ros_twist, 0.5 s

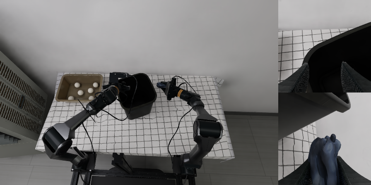R 434 -163 192, 63 70 -35, 58 -12 80, 27. L 386 96 265, 73 -8 -67, -6 -100 5, 41. Camera -103 -43 1026, 50 3 -87, 4 -100 -1

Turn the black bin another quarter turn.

right_twist: {linear: {x: 0.000, y: 0.000, z: 0.000}, angular: {x: 0.00, y: 0.00, z: 0.00}}
right_gripper: {position: 0.000}
left_twist: {linear: {x: -0.058, y: 0.027, z: -0.006}, angular: {x: 0.02, y: 0.00, z: 0.66}}
left_gripper: {position: 0.042}
